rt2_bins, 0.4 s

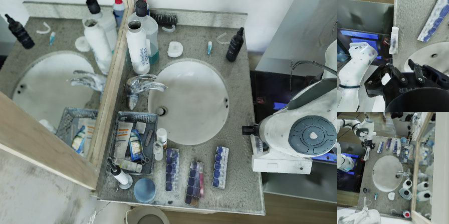R 254 152 137, -11 -42 -90, 99 4 -14, 58. Camera 518 457 788, 5 -46 -89, -99 -12 0

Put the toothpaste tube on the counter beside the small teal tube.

0 115 142 100 127 128 128 88
